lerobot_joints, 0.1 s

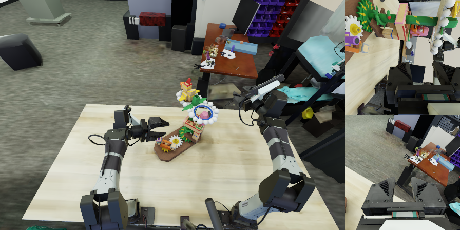R joints -13 95 89 -4 -30 -28, 542 -270 359, 94 31 -15, 34 -85 39, 40. L joints 8 78 68 -40 70 -41, 329 118 284, 36 -90 -25, 8 -24 97, 57. Camera -58 76 865, 63 1 -78, 4 -100 2
{"right_j1.pos": -12.5, "right_j2.pos": 94.6, "right_j3.pos": 88.7, "right_j4.pos": -4.0, "right_j5.pos": -30.4, "right_j6.pos": -28.4, "right_grip.pos": 43, "left_j1.pos": 8.4, "left_j2.pos": 77.9, "left_j3.pos": 68.3, "left_j4.pos": -40.0, "left_j5.pos": 70.5, "left_j6.pos": -41.2, "left_grip.pos": 61}

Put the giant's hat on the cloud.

{"right_j1.pos": -11.5, "right_j2.pos": 100.8, "right_j3.pos": 84.6, "right_j4.pos": 0.5, "right_j5.pos": -28.1, "right_j6.pos": -28.1, "right_grip.pos": 57, "left_j1.pos": 8.4, "left_j2.pos": 77.9, "left_j3.pos": 68.3, "left_j4.pos": -40.0, "left_j5.pos": 70.5, "left_j6.pos": -41.2, "left_grip.pos": 62}
